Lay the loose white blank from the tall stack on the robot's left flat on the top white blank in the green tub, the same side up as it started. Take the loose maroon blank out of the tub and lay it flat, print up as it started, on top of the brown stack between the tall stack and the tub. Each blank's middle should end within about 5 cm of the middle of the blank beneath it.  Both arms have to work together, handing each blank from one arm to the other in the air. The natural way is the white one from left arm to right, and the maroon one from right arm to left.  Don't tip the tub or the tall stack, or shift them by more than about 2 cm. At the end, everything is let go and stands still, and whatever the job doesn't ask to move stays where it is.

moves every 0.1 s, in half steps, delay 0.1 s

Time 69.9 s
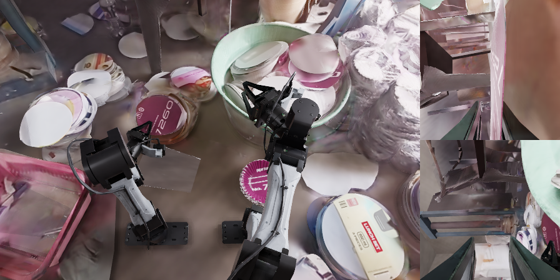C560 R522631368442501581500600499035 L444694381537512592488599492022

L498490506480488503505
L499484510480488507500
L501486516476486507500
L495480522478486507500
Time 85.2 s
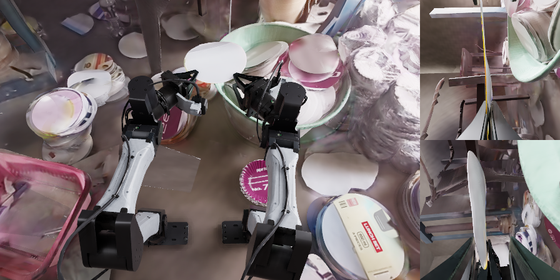C560 R515633378441506580500600493035 L488631383564501577499600499004

R489478521506504496500
R489478519506502496500
R489478517506502496495
R487476517506502496495
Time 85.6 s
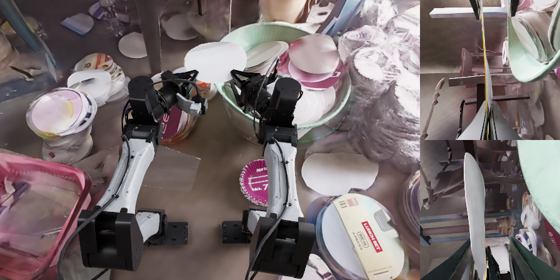C560 R514633381441507581501600492033 L488631383564501577499600499004

R487476515508502496494
R491478513508502498494
R495478508508502498494
R496480506506500498494
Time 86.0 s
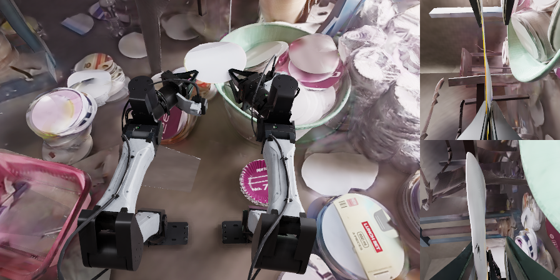C560 R513632383442507581502600493025 L488631383564501577499600499004

R496480504504500498494
R494482504504500498494
R494484504504500498494
R496488502504500498494
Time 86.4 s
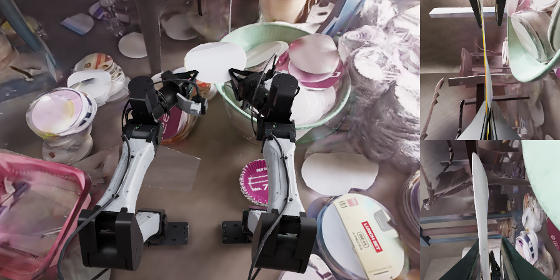C560 R513631383442506581502600493017 L488631383564501577499600499004

R498490500504500498494
R498492500502500498495
R498496500502500498495
R500498500502500500495
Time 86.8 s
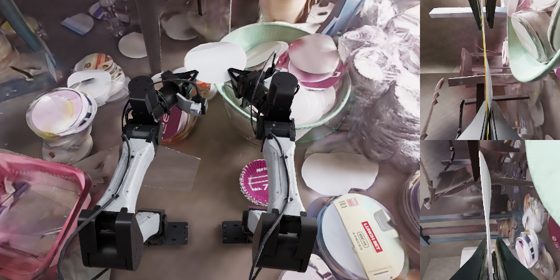C560 R512630383442506581503600495006 L488631383564501577499600499004

R500500500500500500495
hold
hold
hold
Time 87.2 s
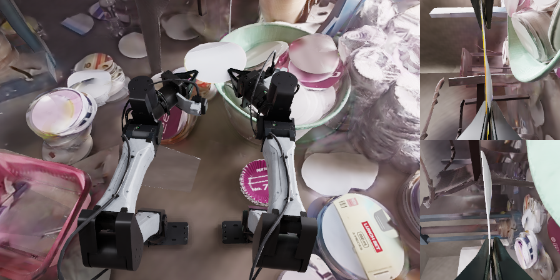C560 R512630383442506581504600495004 L488631383564501577499600499004

R500500500498500502507 L498500500500500500531
L498500500500500500531
L500500500500500500515
hold
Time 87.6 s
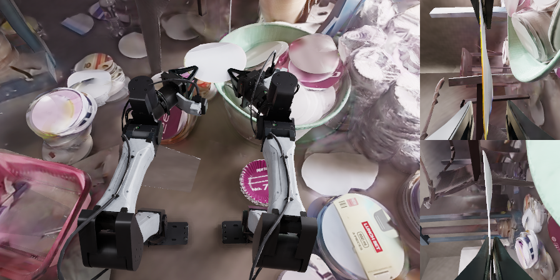C560 R512630383442506581503600495004 L488631383564501577499600499034

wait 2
L494500494
L485500491
R516500501500504498500 L468500476
R532500500498510498500 L452502463
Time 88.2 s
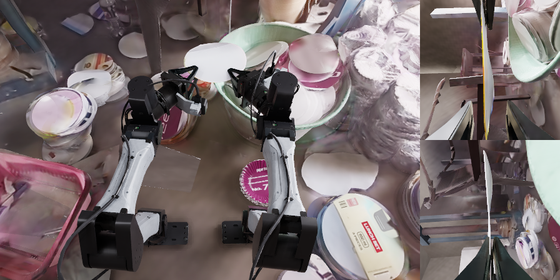C560 R512630383442506581503600494004 L487629382563500577499600501034

R558500496496520496500 L449510457
R582498493496528492500 L457518459494504500500
R582490491501530490500 L466524466492506499500
R583486481503534488500 L462526462492506499500
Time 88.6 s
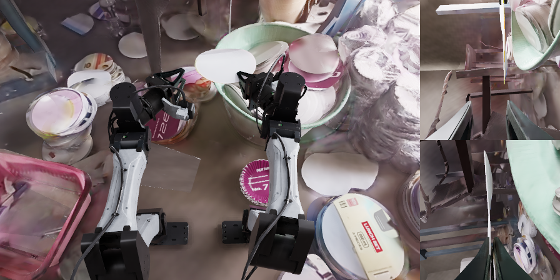C560 R521633384450513586502599486004 L479627376562499579499600503034

R584492473499540486500 L455526459492506499500
R563492478501530488500 L470524466492506499500
R563492476503534486500 L491520479494508498500
R570502472497538484500 L501524490492506499500
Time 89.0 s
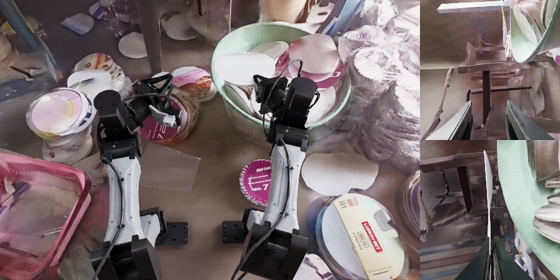C560 R532634380467518593503598482004 L473627371563499578498600503034

R586508465495546484500 L500526496492504499500
R592508464495550482500 L498524498492502499500
R590522464493550482500 L496524498494500498500
R584532467491546485500 L496518500
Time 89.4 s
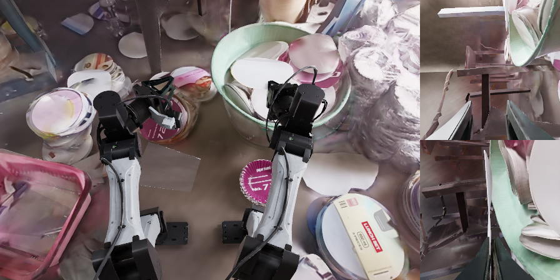C560 R544635375491524597504597476004 L473629370564500577499600501034

R568536474493538486500 L498510500
R549556481492526493500
R533566486492518495500
R523562489494512496500
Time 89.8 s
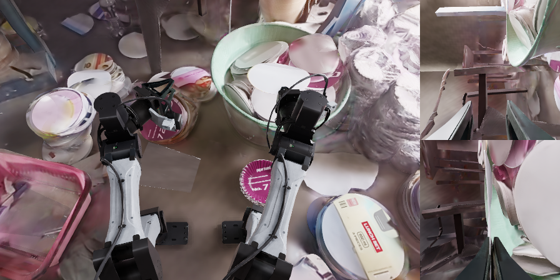C560 R551639373506526596505596474004 L473630370564501577499600500034

R517554489496508496500
R515540489496506496500
R511538491496506496500
R509536491498504496500
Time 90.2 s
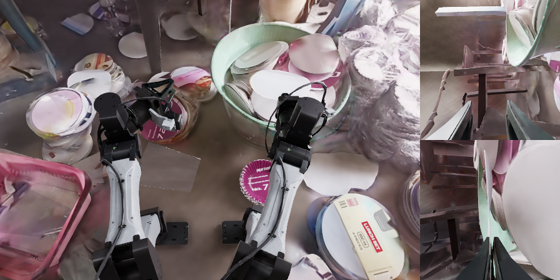C560 R553644372508527596505596473004 L473630370564501577499600500034

R507540492
R505540492
R505540492
R505534492
